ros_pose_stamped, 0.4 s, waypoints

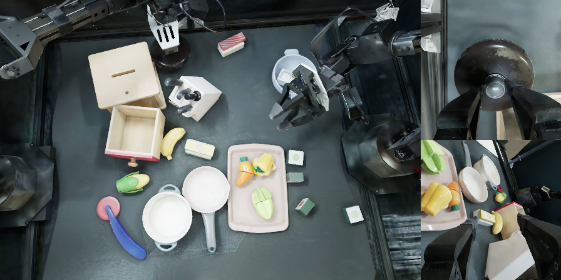R 75 -183 146, -59 77 -25, 27 48 83, 48. L 344 59 56, 1 -9 -100, -98 -20 1, 25. Camera -97 -12 714, 24 -3 -97, -9 -100 1
right_pose: {position: {x: 0.0754, y: -0.1831, z: 0.1463}, orientation: {x: 0.048, y: -0.790, z: -0.508, w: 0.341}}
right_gripper: {position: 0.0482}
left_pose: {position: {x: 0.3438, y: 0.0590, z: 0.0558}, orientation: {x: 0.774, y: -0.631, z: 0.030, w: 0.032}}
left_gripper: {position: 0.0250}

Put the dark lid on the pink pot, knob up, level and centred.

right_pose: {position: {x: 0.0752, y: -0.1832, z: 0.1461}, orientation: {x: 0.048, y: -0.790, z: -0.507, w: 0.341}}
right_gripper: {position: 0.0486}
left_pose: {position: {x: 0.3491, y: 0.0549, z: 0.0717}, orientation: {x: 0.773, y: -0.631, z: 0.049, w: 0.034}}
left_gripper: {position: 0.0000}
